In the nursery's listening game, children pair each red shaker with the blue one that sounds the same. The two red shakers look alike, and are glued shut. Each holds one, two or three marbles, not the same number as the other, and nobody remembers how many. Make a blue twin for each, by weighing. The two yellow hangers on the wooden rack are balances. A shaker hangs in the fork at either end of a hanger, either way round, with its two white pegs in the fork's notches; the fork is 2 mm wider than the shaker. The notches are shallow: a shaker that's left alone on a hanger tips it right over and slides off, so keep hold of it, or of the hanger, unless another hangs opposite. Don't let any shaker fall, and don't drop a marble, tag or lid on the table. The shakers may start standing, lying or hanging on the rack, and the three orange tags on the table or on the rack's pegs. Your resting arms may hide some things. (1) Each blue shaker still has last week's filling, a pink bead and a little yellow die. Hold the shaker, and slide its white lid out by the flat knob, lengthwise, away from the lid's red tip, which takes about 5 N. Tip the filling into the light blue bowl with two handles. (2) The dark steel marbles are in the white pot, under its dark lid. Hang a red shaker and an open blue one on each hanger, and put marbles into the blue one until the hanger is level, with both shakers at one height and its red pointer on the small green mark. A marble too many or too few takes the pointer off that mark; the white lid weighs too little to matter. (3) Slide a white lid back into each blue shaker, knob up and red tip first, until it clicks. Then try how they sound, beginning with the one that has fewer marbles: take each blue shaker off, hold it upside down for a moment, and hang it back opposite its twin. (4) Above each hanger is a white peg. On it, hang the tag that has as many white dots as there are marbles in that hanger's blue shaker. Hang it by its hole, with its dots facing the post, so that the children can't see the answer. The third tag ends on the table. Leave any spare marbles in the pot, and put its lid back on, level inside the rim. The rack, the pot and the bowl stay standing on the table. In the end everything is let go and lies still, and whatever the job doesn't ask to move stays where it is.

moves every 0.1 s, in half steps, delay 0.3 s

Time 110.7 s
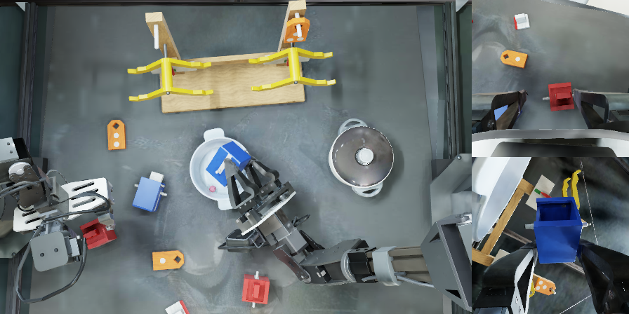C583 R502679274441500581451420464040 L440686241518585450595497531058

R494480500443498564490 L487514510483494499500
R496474505464494524490 L498510499480500496500
R505466512469490500490 L505512491486500498500
R510464519465488494490 L506514490492498501500
R518460525461486493490 L505510494
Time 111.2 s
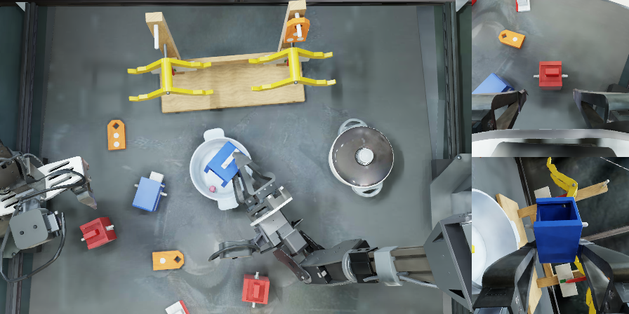C583 R501680273440503580521404519040 L431687248523584451592497539058

R524460528460484492490 L504508495
R529458530460482495490 L503504497
R535454533460482498490 L503502497
R541456535464482499490 L501504498
R543454536466482500490 L501504498
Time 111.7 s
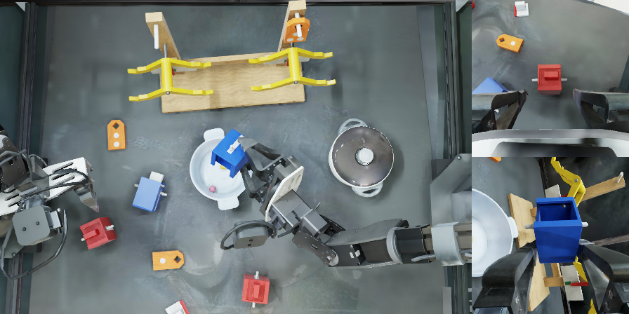C583 R505674278434527570511411545040 L432689247524582447592499539058

R546456536469482503490 L503502500
R547456537472484505490
R549458539476486506490 L503502500
R547462537479486509490 L503502500
R527474520485492508490 L503502500
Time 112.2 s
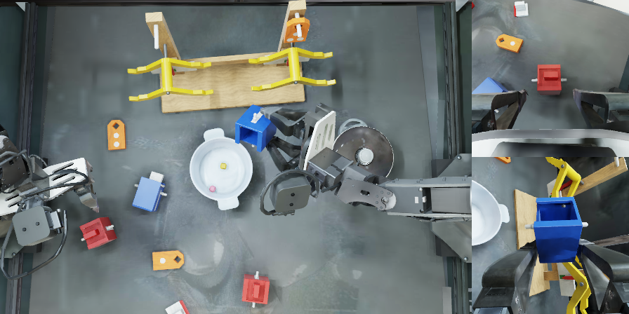C583 R515665287426544551502425566040 L432689247523582447592499539058

R524480518488492505490
R522482514489492504490
R526480522488494505490
R517486517490496505490
R512488510492496504490
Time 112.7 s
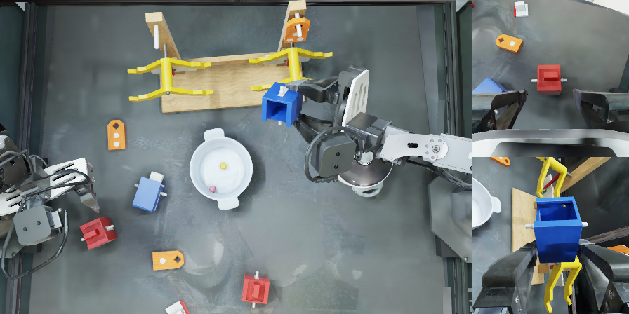C583 R524659294421545541499432573040 L432689247523582447592499539058

R508490506492496504490
R509492508492496504490
R509494511492498504490
R508492509492498504490
R505492507493498505490
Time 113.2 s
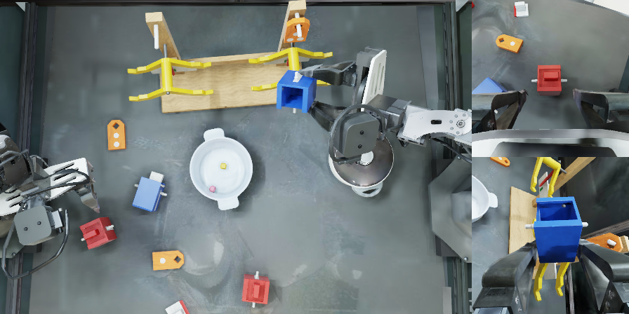C583 R528657298419546537498435576040 L432689247523581447592500539058

R505490507493498505490
R503492503493498505490
R500494503495498503490
R496494499495498503490
R496496499495500503490
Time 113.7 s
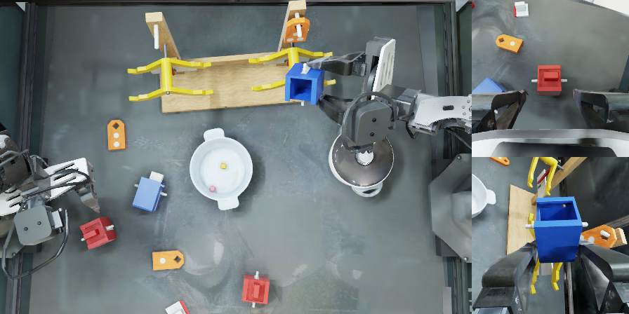C583 R531656300418546535497436577040 L432689247523581447592500539058

R494494498
R494494498
R494494498
R493494499
R493496499
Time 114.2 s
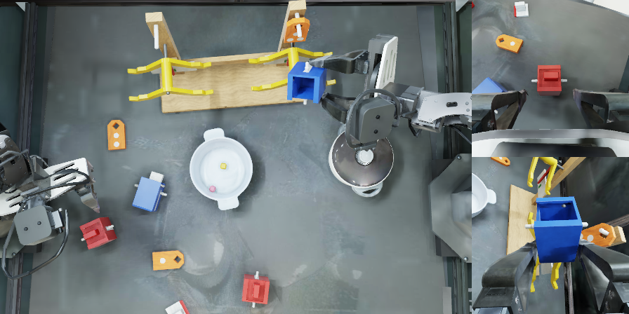C583 R532656301418546534497437578040 L432689247523581447592500539058

R494494498
R494494498
R494496498
R494496498
R494496498
R510494513490496505490
R526494528485494508490
R537498539478492510490
R539500538474492512490
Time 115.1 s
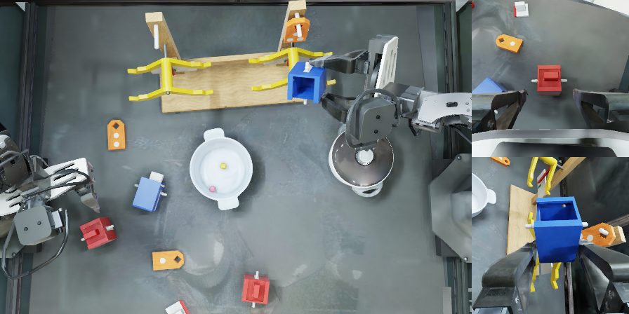C583 R532656301417546533496437578040 L432689247523581447592500539058

R534508531471488515490
R528512529468486520490
R523512525464486524490
R520508522463486529490
R516502519464488530490
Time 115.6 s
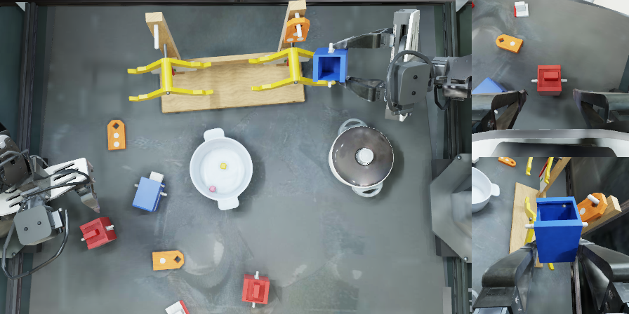C583 R540658307414546523495447585040 L432689247523581447592500539058

R514498517466490531490
R508496512473492529490
R505492512478494526490
R499498510487498518490
R495500509495500512490
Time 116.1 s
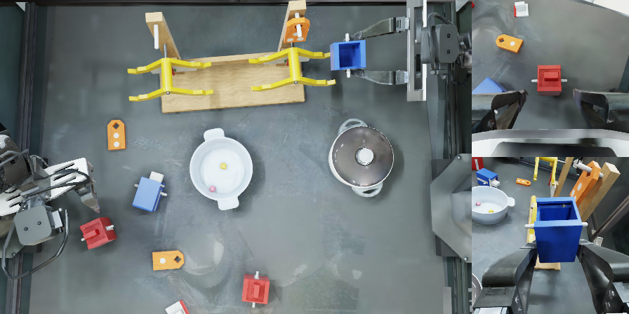C583 R547664311406533503493471596040 L432689247523581447592500539058

R494504508498500509490
R495500503496500507490
R496502502495500506490
R496504502496500507490
R496506502496500507490
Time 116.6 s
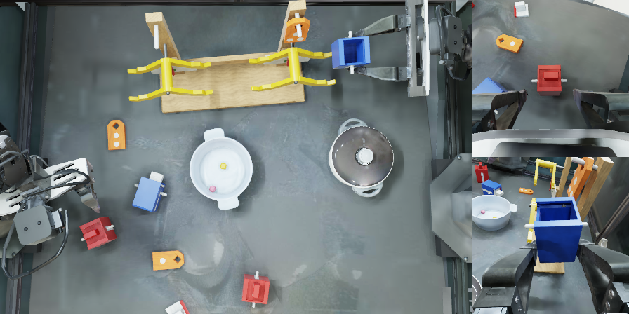C583 R548666313404527500493476597040 L432689247523581447592500539058

R494506500496500507490
R496500502495500506490
R496496502495500506490
R496494502498500506490
R496492502498500506490
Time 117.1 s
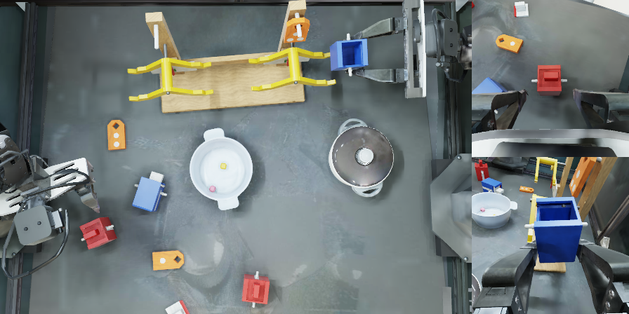C583 R548668313404526499493476597040 L432689247523581447592500539058

R496492502498500506490
R496492502496500505490
R496492502496500505490
R496492502498502506490
R495490503498502506490
R495490503496500507490
R496490502496500507490
R496490502498500506490
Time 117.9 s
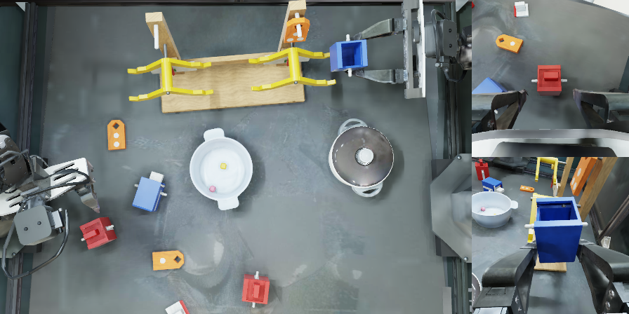C583 R548669313404527499493476597040 L432689247523581447592500539058

R496490502498500506490
R496490505498502506490
R496490505498502506490 L505514491
R496490502498500506490 L509526484
R496490502498500506490 L505534475
R496490502498500506490 L504532477
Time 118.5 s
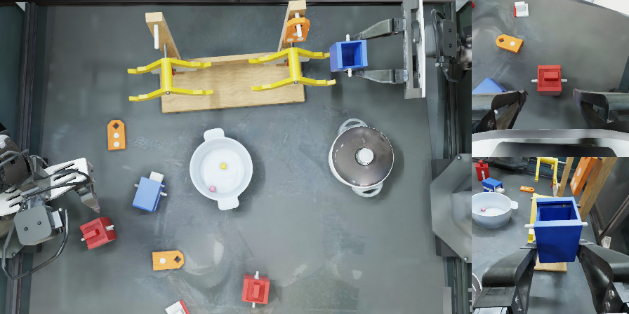C583 R548669313404526499493477597040 L432690247524581447592499540058

R496490502498500506490 L501528480
R496490502498500506490 L501522483
R496492505 L500520484
R497494503 L497518485
R499496504 L496516486
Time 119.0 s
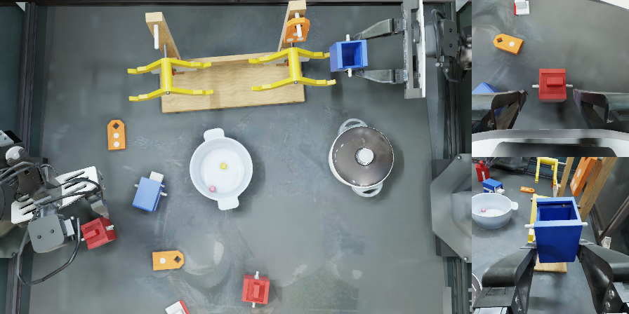C583 R548669313403526499493477597040 L434695244524581447592499540058

R499496504 L496516486
R499498504 L498518487
R497496503 L496514489
R497496503 L495508490
R499496504 L492506494
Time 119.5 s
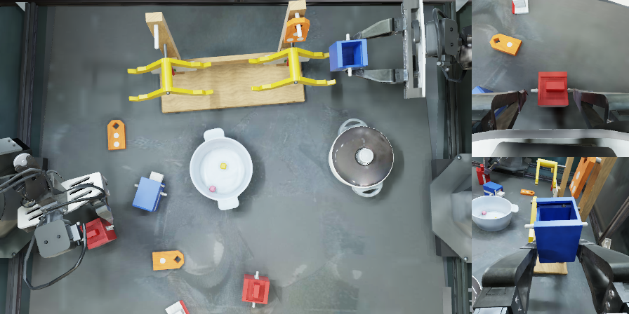C583 R548668312403524499493478597040 L436698241524581447592499540058

R499496504 L492504494
R499496504 L491504495
R497496503 L491504495
R497496503 L493504496
R499496502 L493504496
R499496502 L493504496
R499496504 L493504496
R500496503 L493504496
R499496502 L493502496
R499496502 L493502496
R499496502 L493502496
R500496503 L493502496
L493502496
L493502496
R499496502 L493502496
R499496502 L495502496
R499496502 L497502497
R500496503
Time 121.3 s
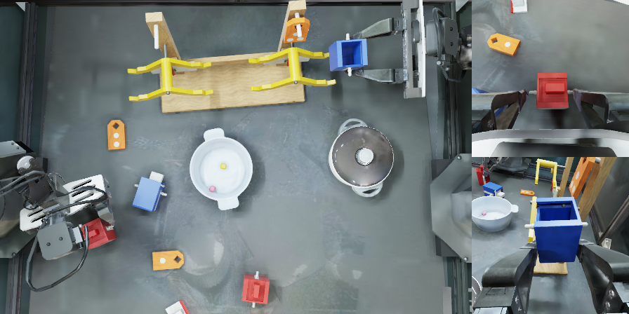C583 R548668313403524499493478597040 L436700241524581447592499540058

L498500499499498502460
L500500500500498500460
R499496502 L500500500500500500460
L500500500500500500461
L500500500500500500461
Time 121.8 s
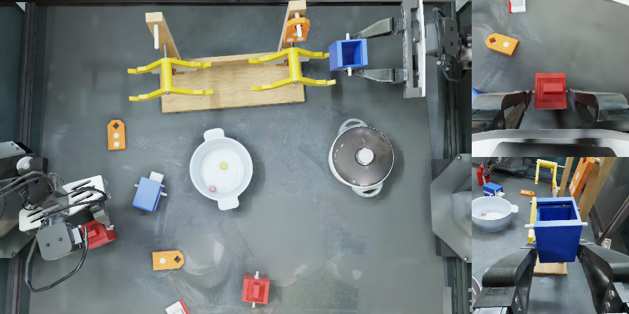C583 R548668313403524499493478597040 L435700240524581447592499540045

L500500500499500502461
hold
hold
hold
hold
hold
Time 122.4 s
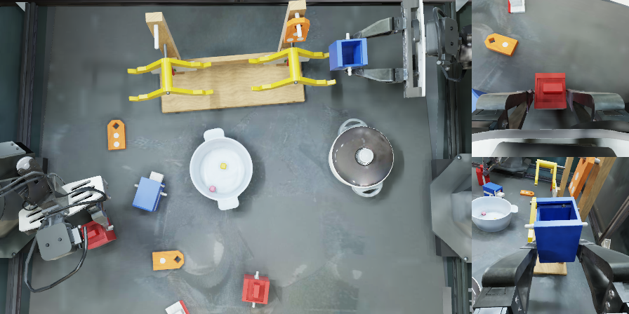C583 R548668313403524499493478597040 L435700240523581447592500540040

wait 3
L500494500
L502486501
L502486501
L504488501
L506492502
L506494502
L506494502
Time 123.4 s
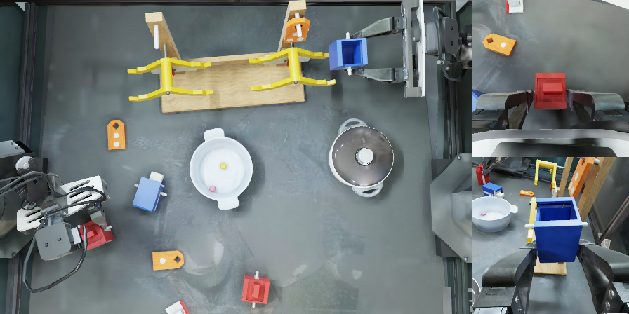C583 R547668313403524499493478597040 L434699240522581446592501539040

L506494502
L506494502
L506494500
L506494500
L506494502
L504494501
L504496501
L504496501
L504496501
L504496501
L504496501
L504496501
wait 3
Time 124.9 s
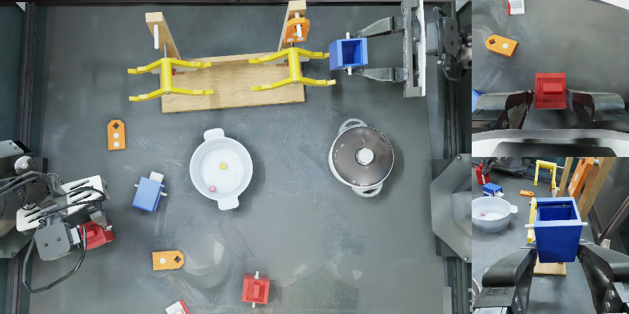C583 R547668313403524499493477597040 L435698240523581446592500539040

L500488500
L500474500
L498464499
L500462500
L505472497498494493490
L512482492495488488490
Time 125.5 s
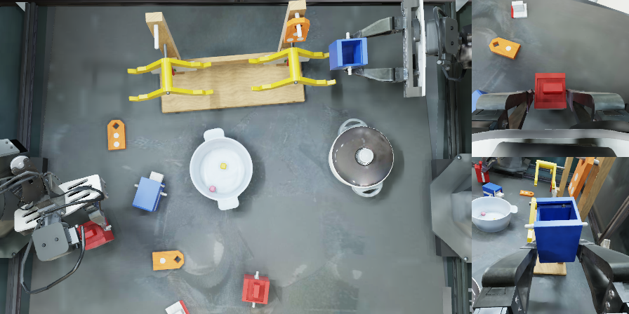C583 R547668313403524499493477597040 L435695240523581446592500540040

L521486491491480482490
L523488491488474480490
L531484497487470476490
L536480501486470473490
L543474511486468470490
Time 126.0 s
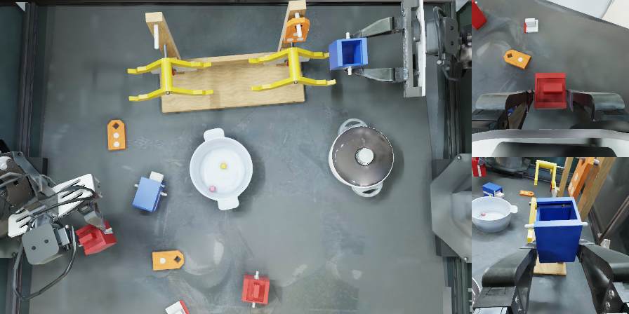C583 R547668313403524499493477597040 L438689239534577446588494547040

L547470516489468470490
L549466523491466471490
L550464527492468472490
L551462533495470475490
L548464536495472478490
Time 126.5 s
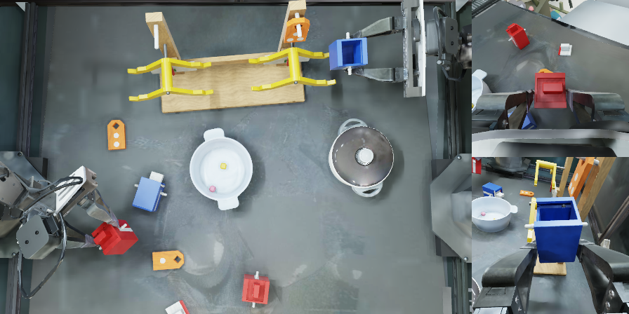C583 R547668313403524499493477597040 L448682240562561451572480566040

L546462539497476479490
L547460540498476480490
L551458545500476482490
L551458545501476483490
L549458544503478484490
